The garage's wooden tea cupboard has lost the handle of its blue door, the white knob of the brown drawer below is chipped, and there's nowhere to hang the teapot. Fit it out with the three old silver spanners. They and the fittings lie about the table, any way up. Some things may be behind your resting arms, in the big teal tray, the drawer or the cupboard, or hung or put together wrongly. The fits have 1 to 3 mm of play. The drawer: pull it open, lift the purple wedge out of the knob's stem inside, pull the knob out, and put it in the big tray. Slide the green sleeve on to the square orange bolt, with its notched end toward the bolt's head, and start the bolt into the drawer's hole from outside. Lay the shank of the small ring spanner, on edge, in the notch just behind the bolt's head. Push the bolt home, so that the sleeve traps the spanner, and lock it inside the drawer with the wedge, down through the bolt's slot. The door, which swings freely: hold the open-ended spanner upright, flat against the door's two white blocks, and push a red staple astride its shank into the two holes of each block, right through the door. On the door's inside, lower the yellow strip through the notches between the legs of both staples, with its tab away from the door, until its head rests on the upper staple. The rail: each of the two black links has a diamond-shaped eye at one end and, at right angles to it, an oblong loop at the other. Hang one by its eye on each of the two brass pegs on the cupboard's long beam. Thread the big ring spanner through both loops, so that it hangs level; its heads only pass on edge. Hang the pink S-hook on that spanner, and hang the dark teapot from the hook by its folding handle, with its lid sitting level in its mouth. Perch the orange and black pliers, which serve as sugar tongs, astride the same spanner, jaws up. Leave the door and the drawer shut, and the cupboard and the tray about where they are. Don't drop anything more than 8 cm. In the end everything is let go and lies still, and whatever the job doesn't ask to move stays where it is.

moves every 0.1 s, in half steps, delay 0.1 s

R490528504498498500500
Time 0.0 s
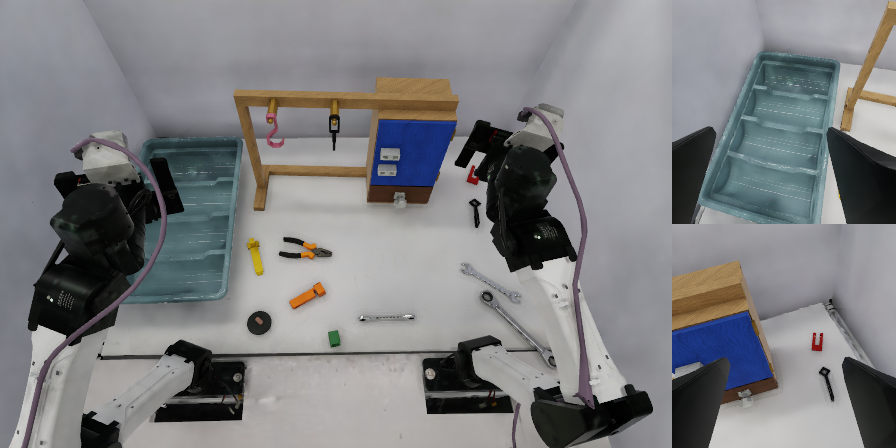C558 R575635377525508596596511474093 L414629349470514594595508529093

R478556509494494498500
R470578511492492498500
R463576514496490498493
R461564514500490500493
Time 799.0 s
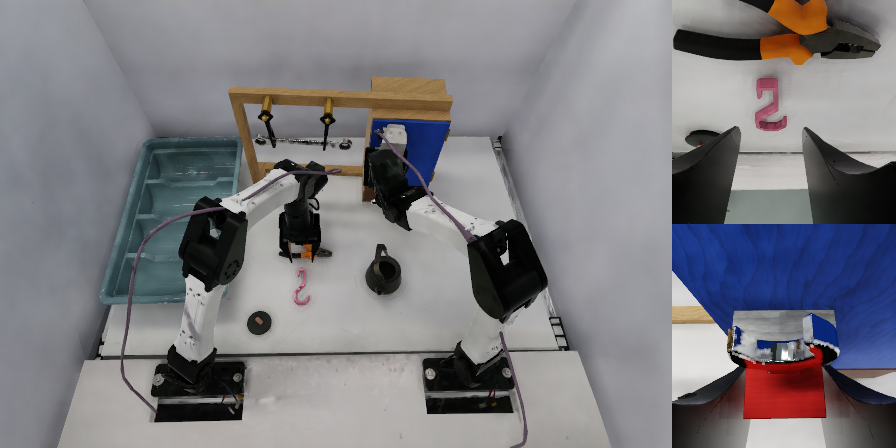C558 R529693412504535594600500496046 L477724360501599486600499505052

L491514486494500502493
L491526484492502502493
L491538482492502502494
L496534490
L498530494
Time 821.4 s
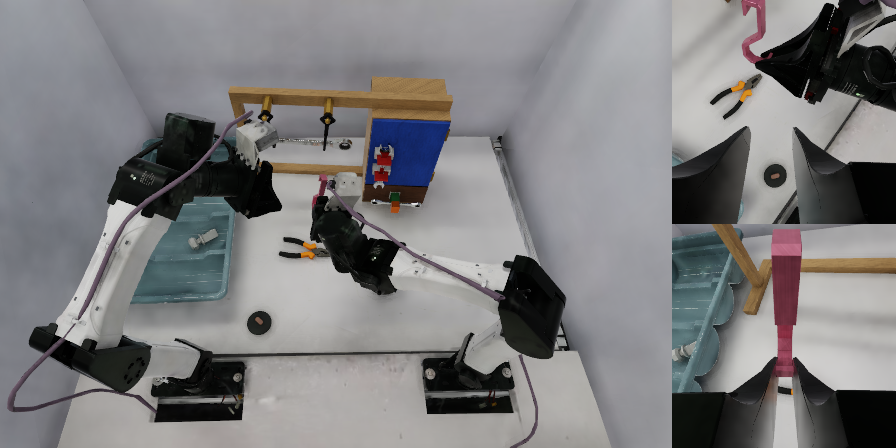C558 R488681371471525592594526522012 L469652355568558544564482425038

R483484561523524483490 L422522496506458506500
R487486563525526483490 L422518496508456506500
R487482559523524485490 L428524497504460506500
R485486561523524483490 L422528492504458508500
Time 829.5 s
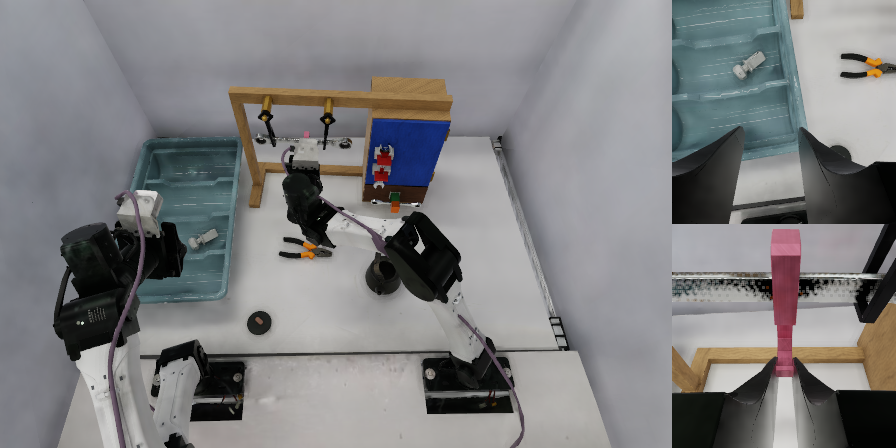C558 R481687412503502600600501497011 L420666339508550586600500490046

R506526492496500494490
R506526492496500494490
R506526492496500494490
R506526492496500496490
R506526492
R506522494
R504514496
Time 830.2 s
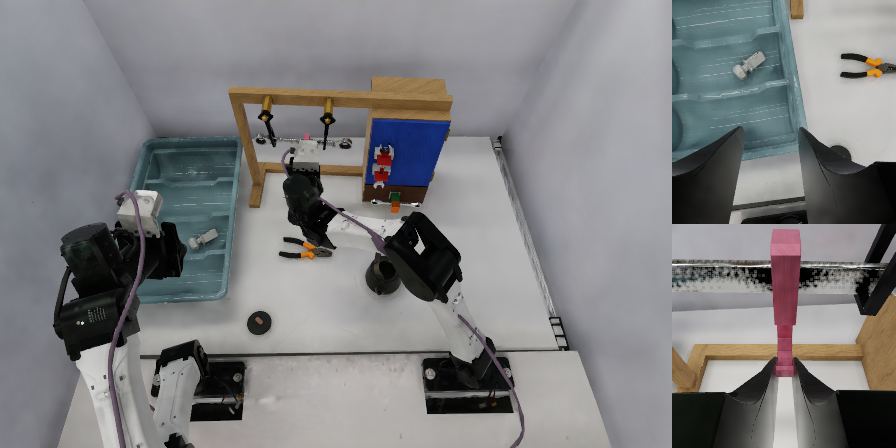C558 R482688412503503600600500497011 L420666339508550586600500490046

R504514496
R504514496
R504514496
R504514496
R504514496
R502512496
R500504496
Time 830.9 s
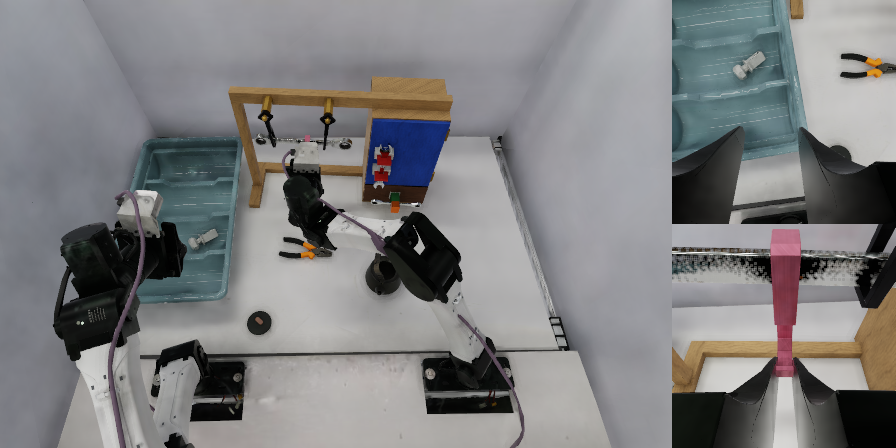C558 R482689412503504600600499497011 L420666339508550586600500490046

R500504498
hold
R502504498
R500504498
R500504498
R500504498
R500504498
R500504498500500498514
R500504498500500498512
R500504498500502498511
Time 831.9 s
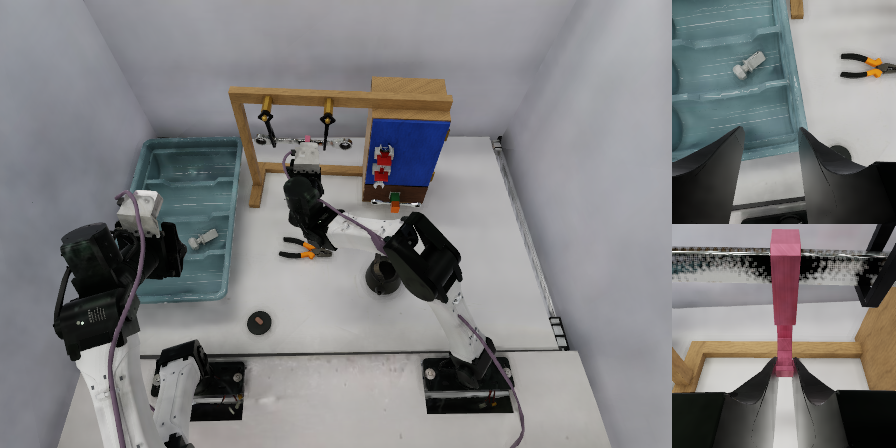C558 R482690411503504600600499497017 L420666339508550586600500490046

hold
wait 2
R501500482
R500500460
R497502432498498498500
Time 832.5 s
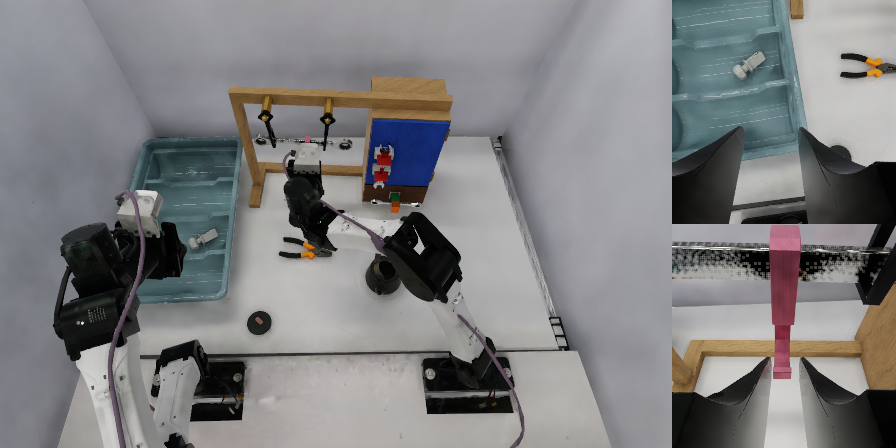C558 R482691411503504600600499497023 L420666339508550586600500490046

R492492408496496500500
R490466408500494506500
R486450411498490508500
R486456415492486508500
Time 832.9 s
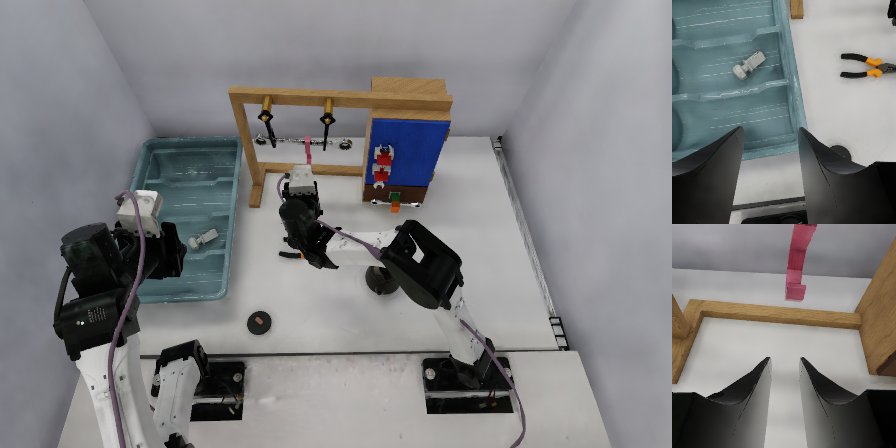C558 R480698399499509600600492502023 L420666339508550586600500490046

R486476417486482505500
R482494411482478499506
R476504407480474497506
R474508409478472495505
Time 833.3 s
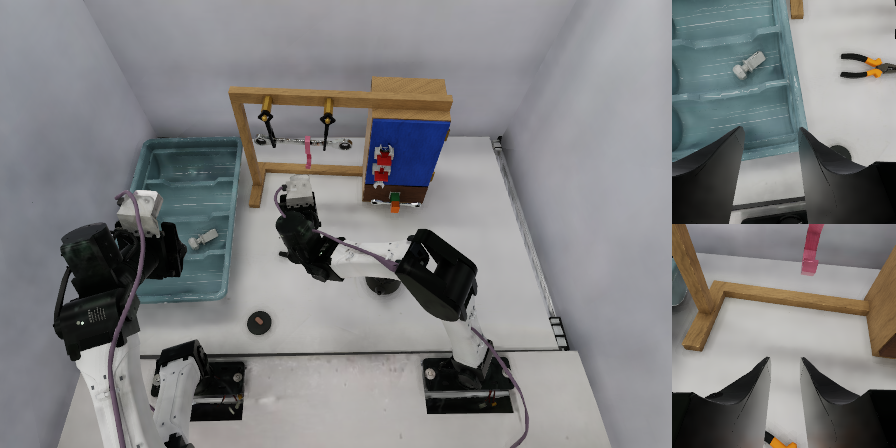C558 R478696387491514599599492510026 L420666339508550586600500490046

R472508405478470495500
R474508405476470497500
R476508405476472497500
R475510403476470497506
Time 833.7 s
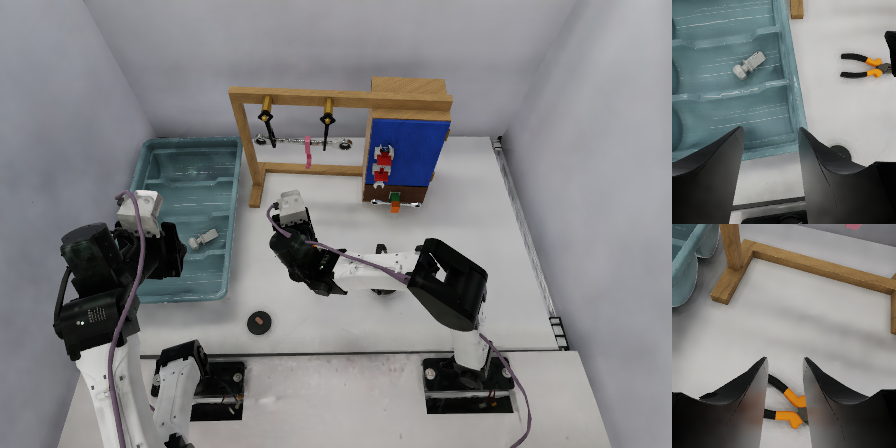C558 R473700375478525594596490525029 L420666339508550586600500490046

R475512403476470495506
R480512405476472495500
R477512403476472495500
R479510401474472495500
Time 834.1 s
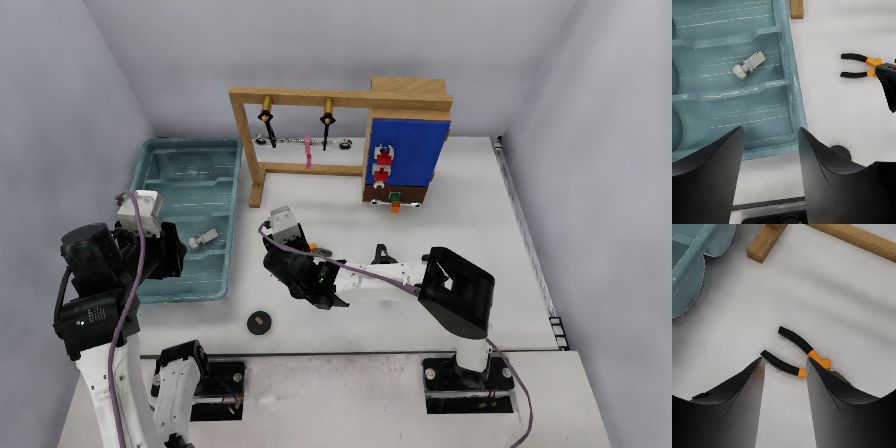C558 R469704362466536587591489540034 L420666339508550586600500490046

R481510403476472495500
R481508401476472495505
R479508401476470495505
R479506403476472495500
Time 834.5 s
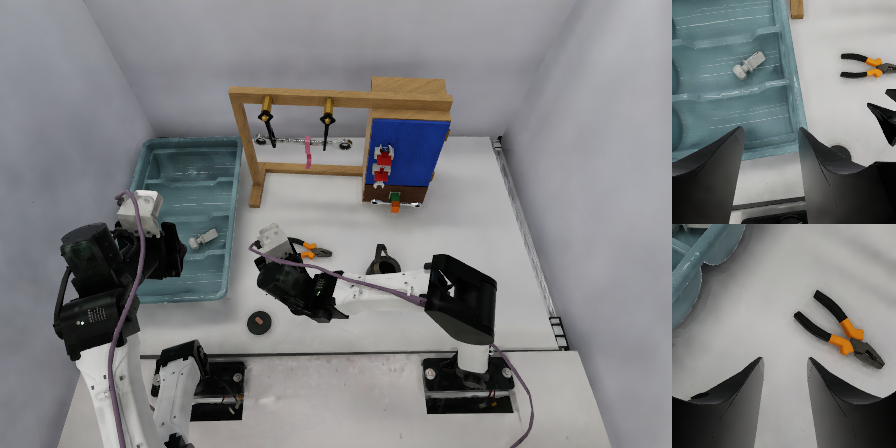C558 R465708348457547577584490553037 L420666339508550586600500490046

R479504403474472495500
R477500401474472497500
R474494405474472499500
R470488411476474501506
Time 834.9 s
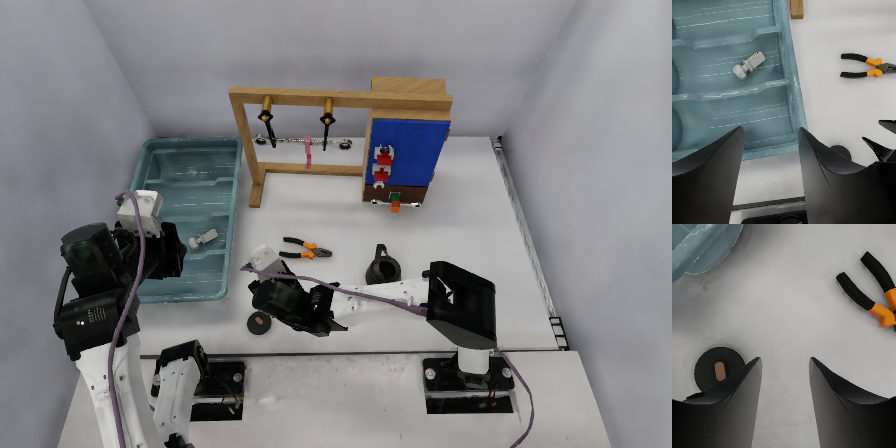C558 R462714335450558564575492566039 L420666339508550586600500490046

R468484421478478503506
R471484431482482503500
R473488441484484503500
R480490457488490501500
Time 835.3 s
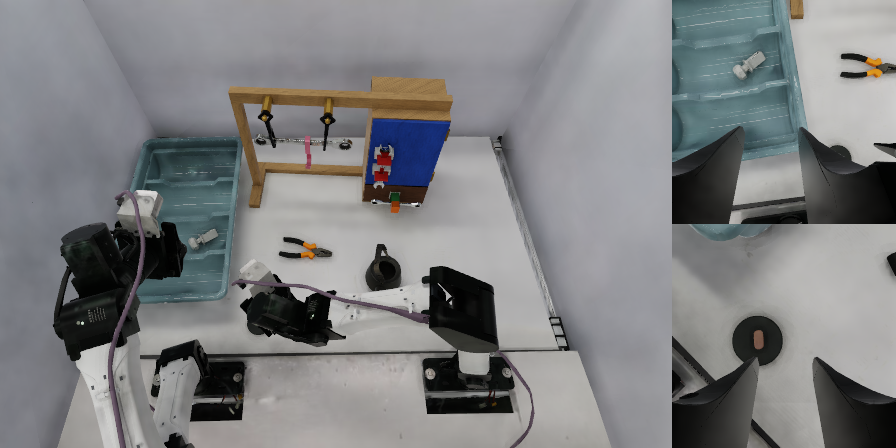C558 R459716324444564553567497574044 L420666339508550586600500490046

R483498473490494502500
R483502485494498502500
R484506491
R482506493
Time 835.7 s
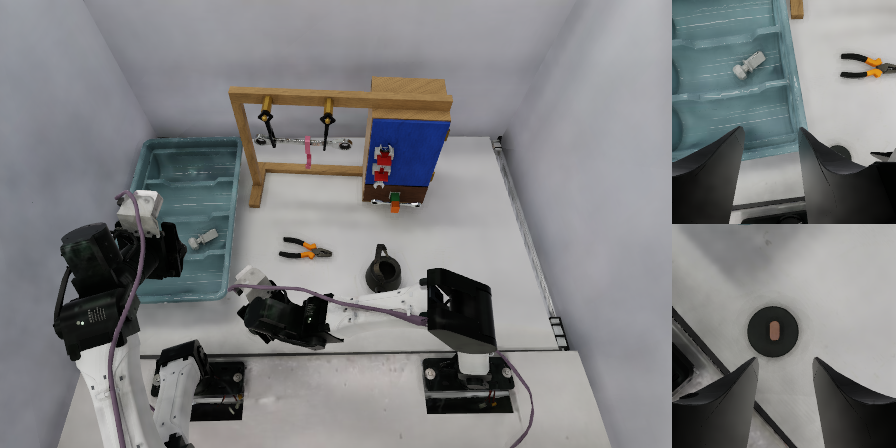C558 R458717321443567548564499577044 L420666339508550586600500490046

R478502493496498504500
R476498495496498506500
R476496495496498508500
R476488497498500510500
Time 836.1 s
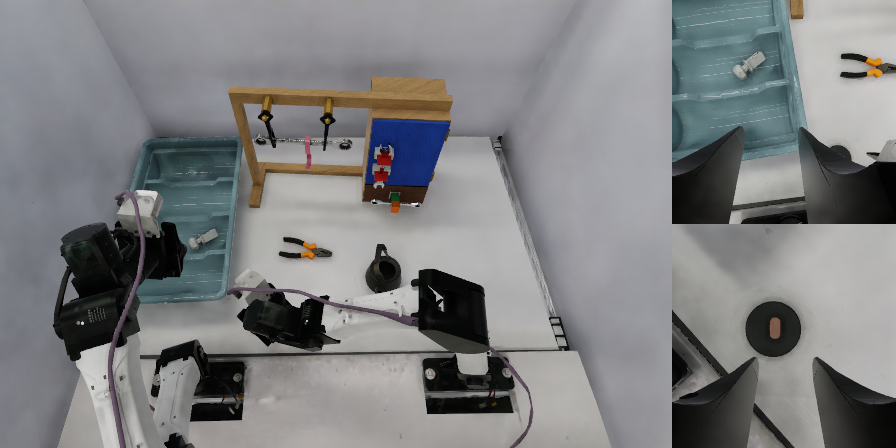C558 R458721321445569547563498577044 L420666339508550586600500490046

R478482499498500510500
R480482499498500508500
R484482499498500508500
R484482501498502506500
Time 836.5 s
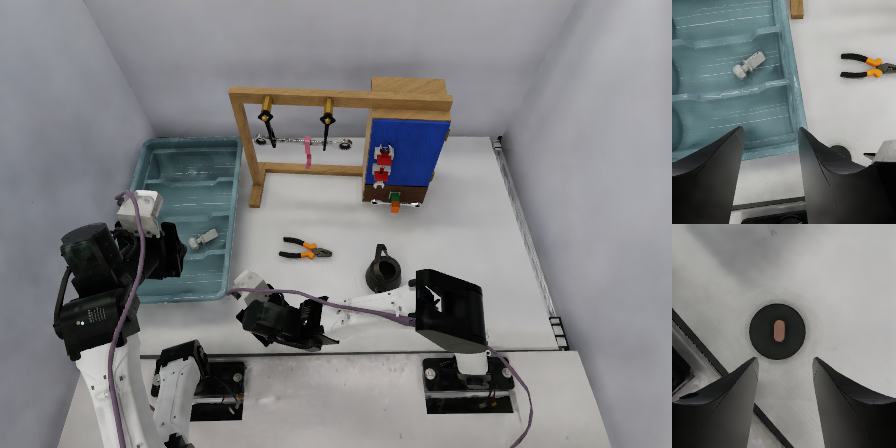C558 R457722321444568546563499578044 L420666339508550586600500490046

R484482501500502508500
R484482501500502506500
R484482501500502508500
R486482501500502506500
R486480501500502506500
R486480501500502506500
R486482501500502506500
R486480501500502506500
R486480501500502506500
R486480501500502506500
R486482501500502506500
R486480501500502506500
R486482501500502506500
R488484501500502506500
R488484501
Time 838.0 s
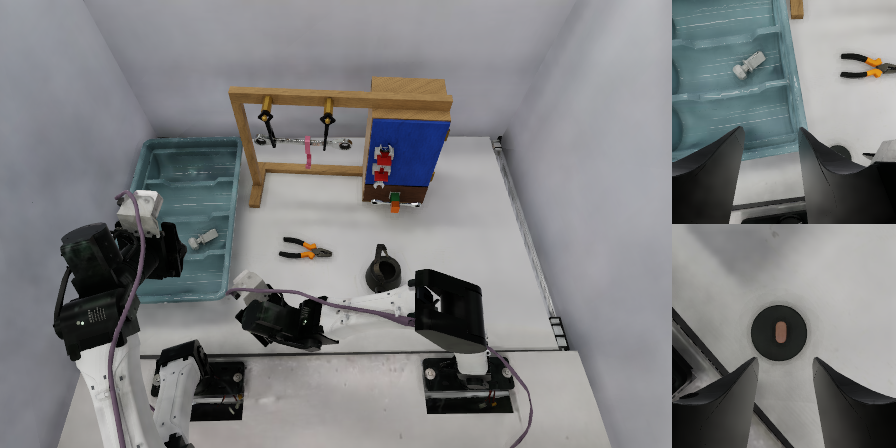C558 R456721320443568546563499578044 L420666339508550586600500490046

R488484501
R488484501
R488484501500502506500
R488484501
R490486500
R490488500
R490488500
R484502505500504504488
R480514507500504504488
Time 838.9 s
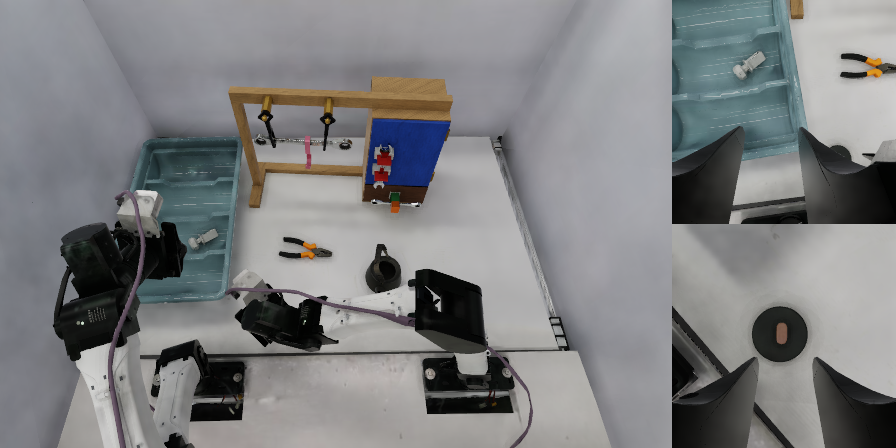C558 R456721321443568546563500578043 L420666339508550586600500490046

R476522511500506504491
R478520511500506506500
R481510513500506506500
R479500513500504508500
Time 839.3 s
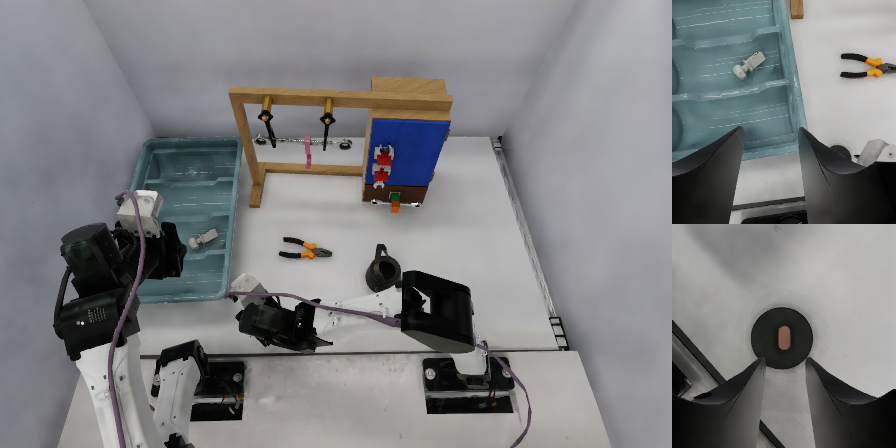C558 R455727321444569546563499578033 L420666339508550586600500490046

R479498513500504508500
R480500511500504508500
R483502513500504508500
R485502513500504506500
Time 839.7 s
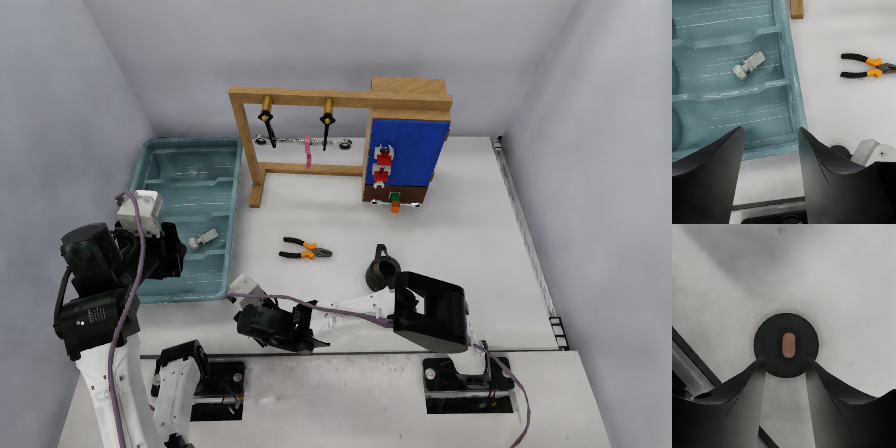C558 R453729321444569546563499578033 L420666339508550586600500490046

R487498513500504506500
R488494511500504506500
R488488509500504506500
R490486508500504506500
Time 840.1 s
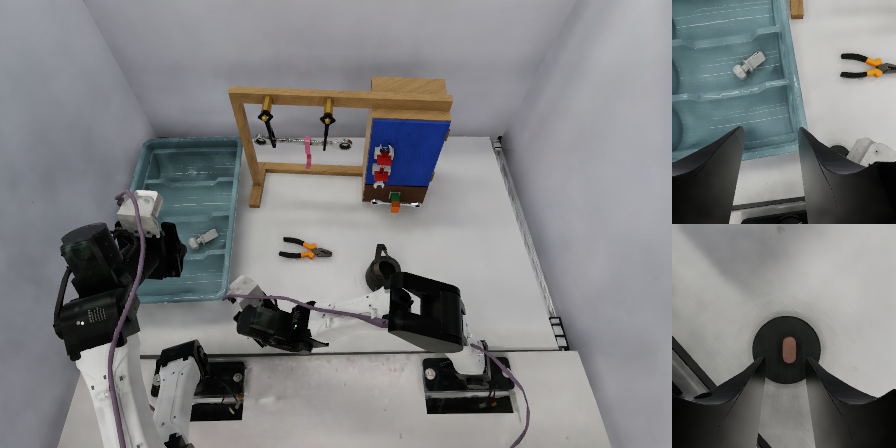C558 R452730321444568546563500577033 L420666339508550586600500490046

R490486508500504506500
R490488508500504506500
R492488508500504506500
R492488508500504506500
R492488508500504504500
R492490508
R492490508
R494490508
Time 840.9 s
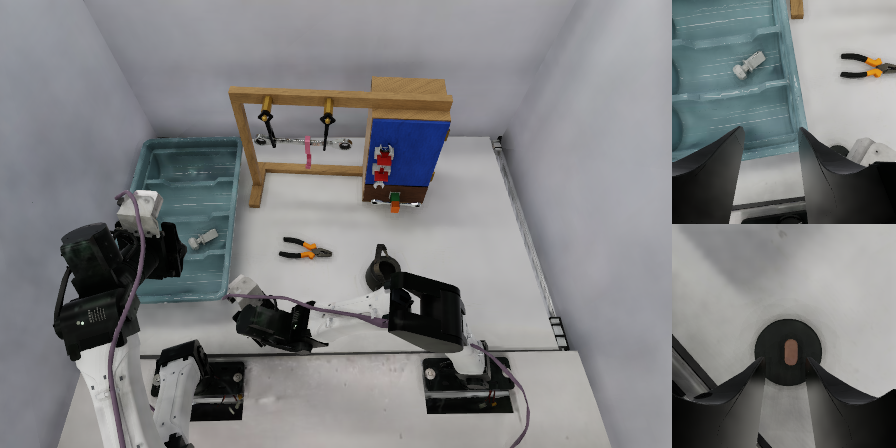C558 R452730321443568546563500577033 L420666339508550586600500490046

R496492508
R496492508
R496492508
R496492508
R496492508
R496492508
R496492508
R498494506
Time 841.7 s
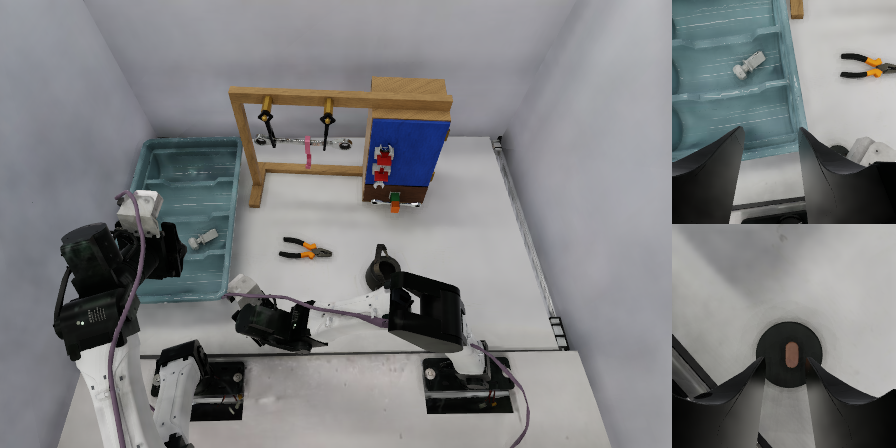C558 R451729322443567547564501577033 L420666339508550586600500490046

R500498504
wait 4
R500506504
R498512506
R498518506
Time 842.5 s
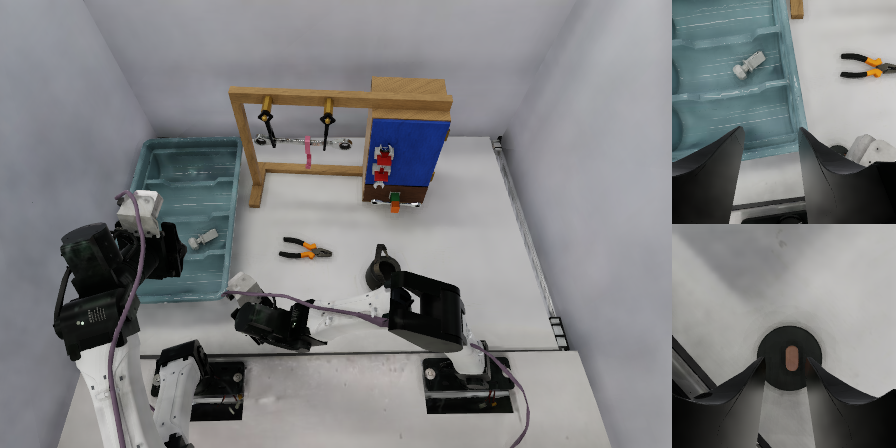C558 R451729322442567547564502577033 L420666339508550586600500490046

R496518508
R494510506
R492502504
R492496504
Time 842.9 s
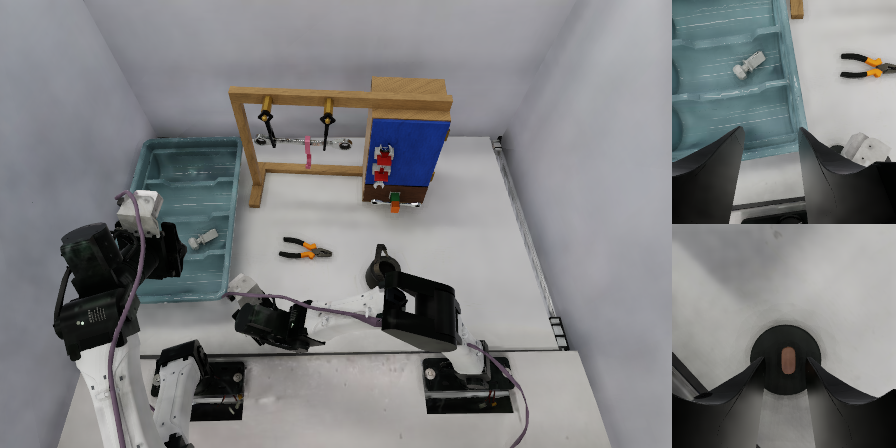C558 R451732323444568547565500576033 L420666339508550586600500490046

R494496502
R494496502
R494496502
R494496502
R494496502
R494496502
R494496502
R496496502
R496496502
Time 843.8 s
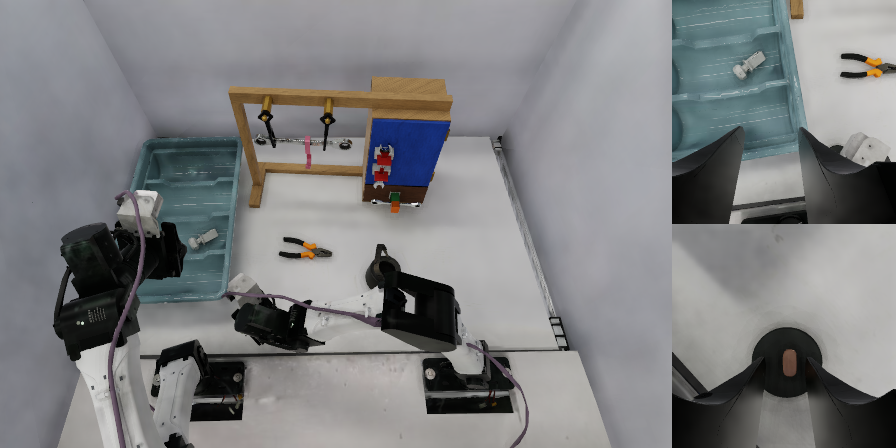C558 R450732323444568547565501576033 L420666339508550586600500490046

hold
hold
hold
R500500506502498502500
R500500508
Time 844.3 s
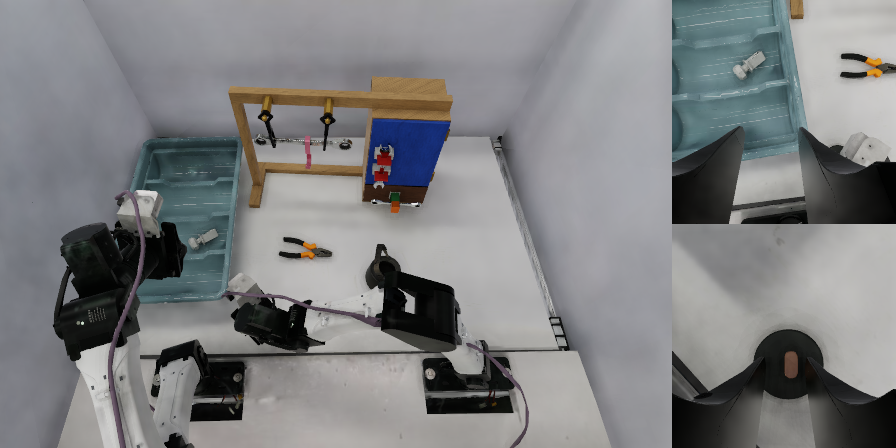C558 R450732323443567547565501576033 L420666339508550586600500490046

R500500508
R504504504
R506506498
R508508496500494496500
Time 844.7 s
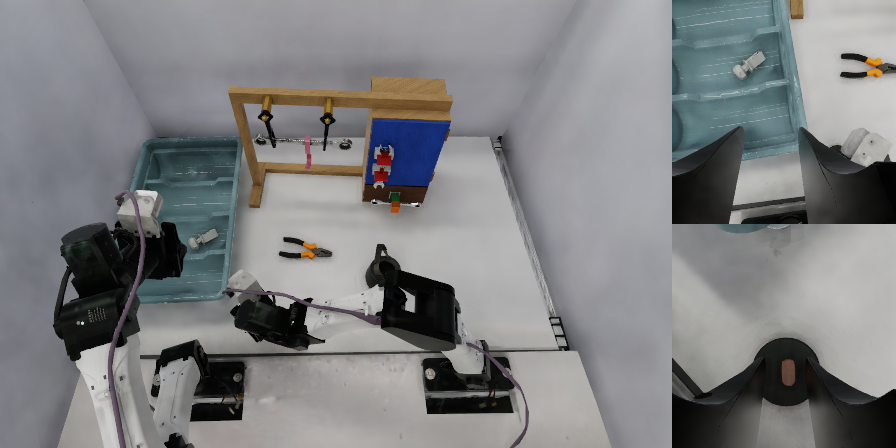C558 R449731325442566548566503575033 L420666339508550586600500490046

R508508496500494496500
R508508496500494496500
R508508496500496496500
R508508494500496496500
R508508494500496496500
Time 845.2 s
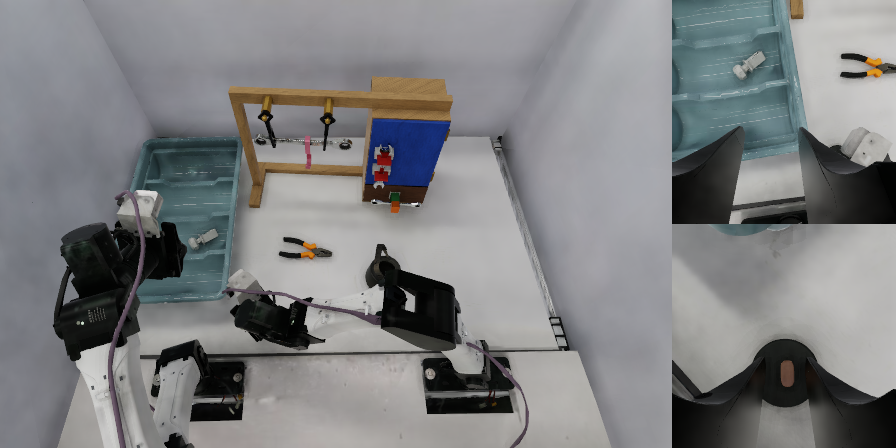C558 R449731325442565548565502576033 L420666339508550586600500490046

R508508494
R508508494
R508508494
R508508494
R508508494
R508508494
R508508494
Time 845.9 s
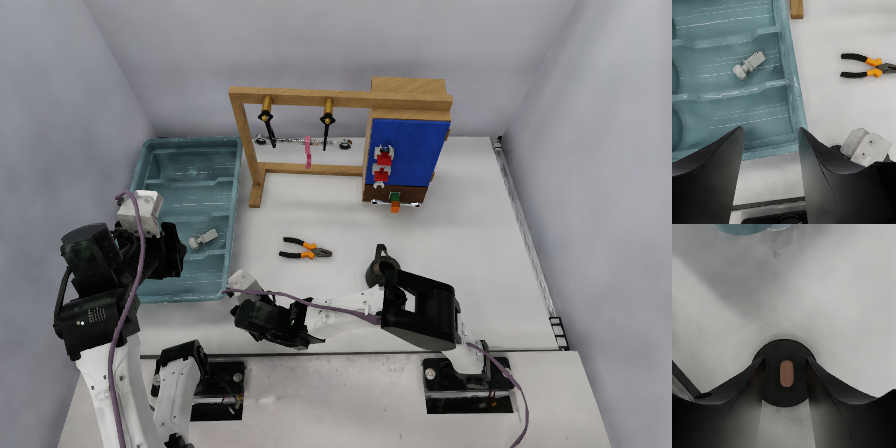C558 R449731325442566548565501576033 L420666339508550586600500490046

R506506494
R502502496
hold
hold
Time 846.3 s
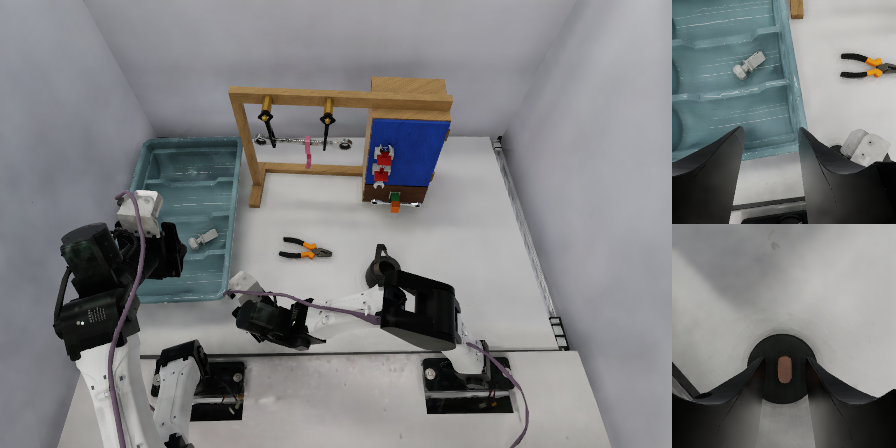C558 R450732325442567547564501577033 L420666339508550586600500490046

hold
R500496500500500500467
R500498500500500500467
R500496500500500500478
R502500500500500500491
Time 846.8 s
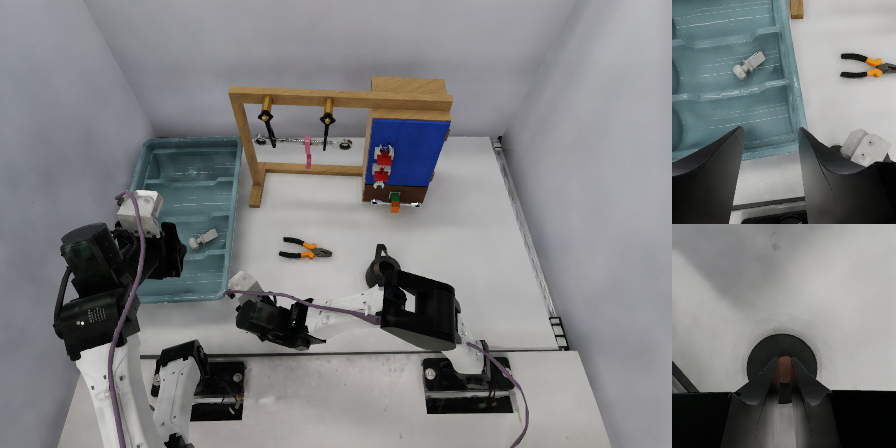C558 R450732324442566547564501577009 L420666339508550586600500490046

R502498500500500500491
R502498500500500500491
R500480500
R502462500
R502430500
R504398500
R522380505498490504491
R539370510498482510491
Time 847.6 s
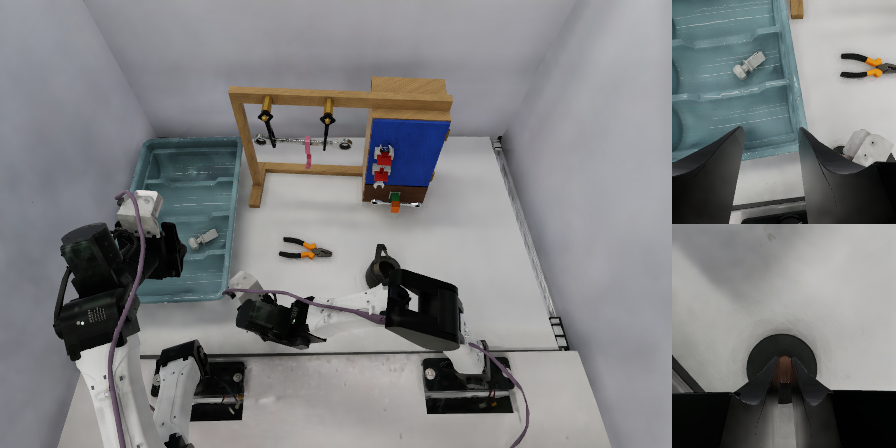C558 R452729324444569546564499577009 L420666339508550586600500490046

R563388517496476510491
R585424520496472506491
R591454514496468500491
R566474503496472498491
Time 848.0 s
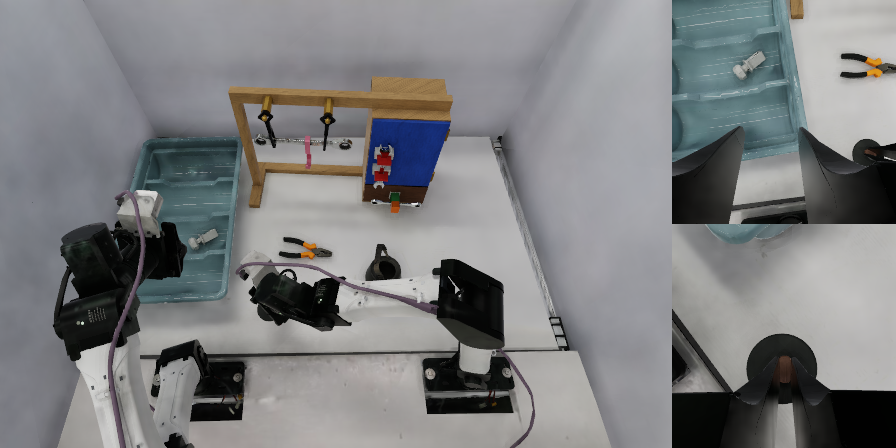C558 R461714328437566540557504582009 L420666339508550586600500490046

R560468499498472502491
R560458499498472506491
R578456502498472506491
R560454505498478506491
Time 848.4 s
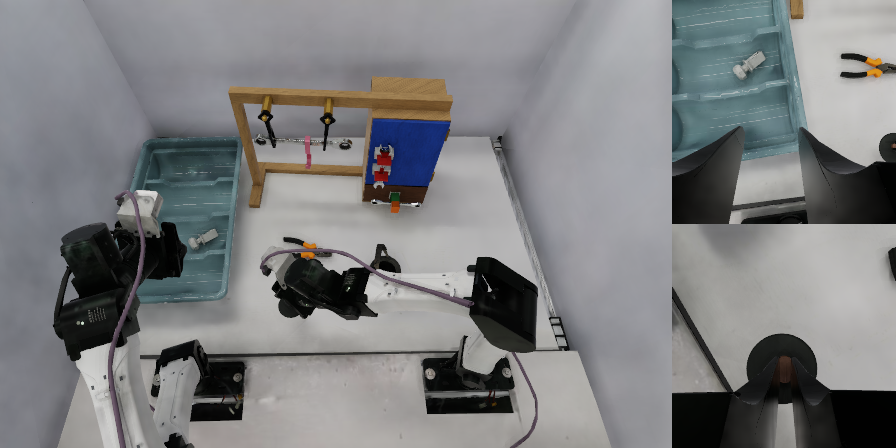C558 R473712329434568531547505588009 L420666339508550586600500490046

R560454505498478508491
R564464499498476504491
R582472498496476502491
R568472499498480502491
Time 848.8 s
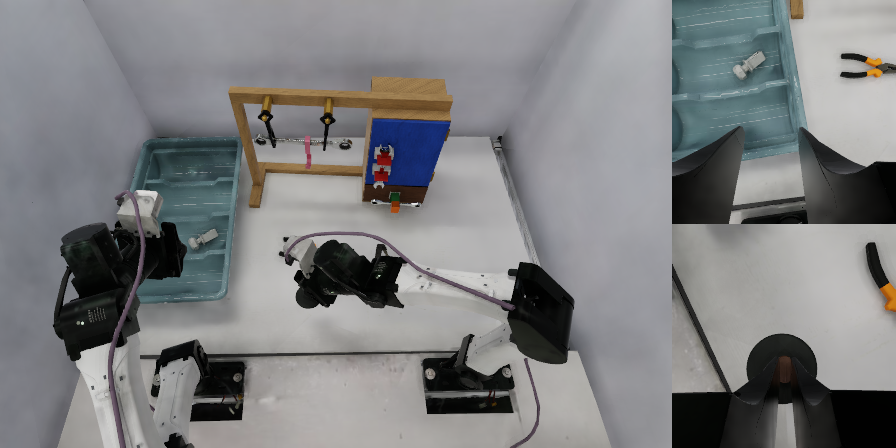C558 R483706332430566526540507591009 L420666339508550586600500490046

R566468499498480504491
R568474495498478504491
R582476496498478502491
R568480495498482502491
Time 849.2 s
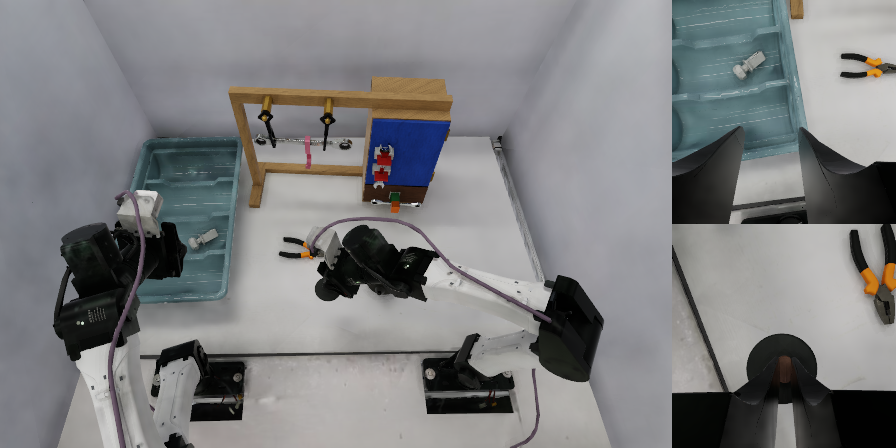C558 R494702335427565522535507594009 L420666339508550586600500490046

R566478493498482504491
R570484493498480504491
R584488496496480504491
R568488495498484504491
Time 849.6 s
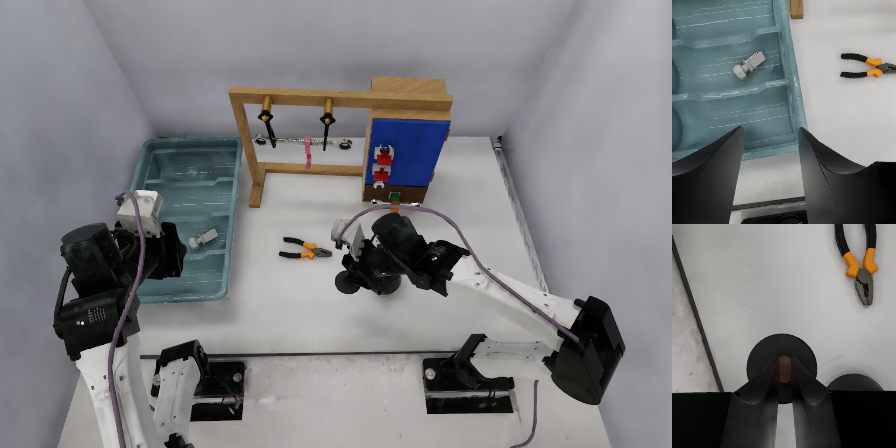C558 R506698338425563520531507595009 L420666339508550586600500490046

R564490491498482506491
R566498491498482506491
R578502496498484506491
R564500495500486506491
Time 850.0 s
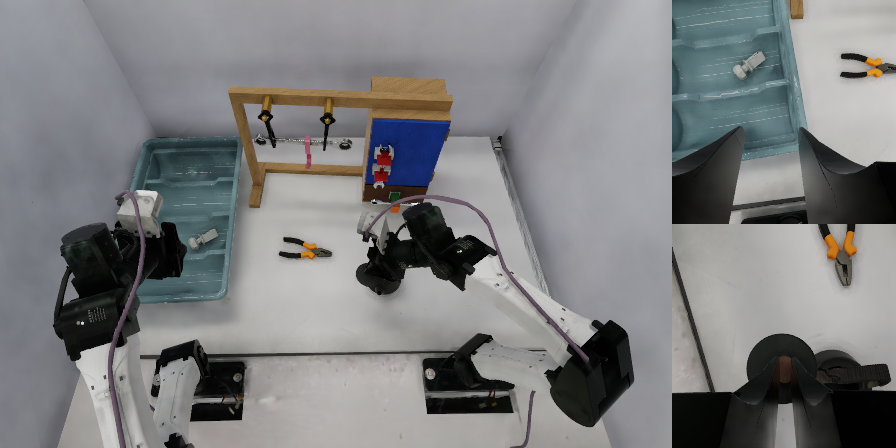C558 R517697341423561520530506595009 L420666339508550586600500490046

R556506491500484508491
R556514495503486512491
R566522503503490514491
R548514500503490512491
